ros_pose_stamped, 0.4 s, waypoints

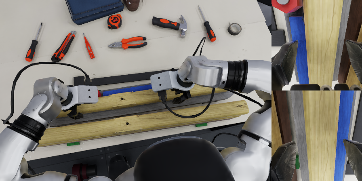R 239 -99 102, -1 17 -99, 100 -3 -2, 65. L 253 202 97, -1 -13 -99, -100 3 1, 65. Camera 86 52 682, 30 -6 -95, -19 -98 0
right_pose: {position: {x: 0.2395, y: -0.0989, z: 0.1023}, orientation: {x: -0.715, y: -0.694, z: -0.054, w: 0.066}}
right_gripper: {position: 0.0654}
left_pose: {position: {x: 0.2527, y: 0.2023, z: 0.0966}, orientation: {x: 0.695, y: -0.716, z: 0.044, w: 0.052}}
left_gripper: {position: 0.0652}

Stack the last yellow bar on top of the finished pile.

right_pose: {position: {x: 0.2389, y: -0.0986, z: 0.1023}, orientation: {x: -0.714, y: -0.694, z: -0.059, w: 0.067}}
right_gripper: {position: 0.0656}
left_pose: {position: {x: 0.2530, y: 0.2010, z: 0.0958}, orientation: {x: 0.693, y: -0.717, z: 0.047, w: 0.058}}
left_gripper: {position: 0.0189}
